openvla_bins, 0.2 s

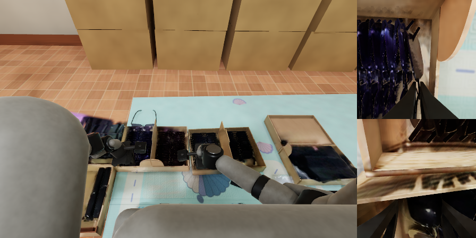R 104 196 800, -2 55 84, -4 -84 55, 48. L -202 191 769, 33 65 69, 4 72 -69, 4. Base. Camera 733, 1 -69 -72

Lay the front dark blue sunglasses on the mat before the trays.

127 127 129 129 128 129 141 128 128 128 128 129 127 0 128 128 128
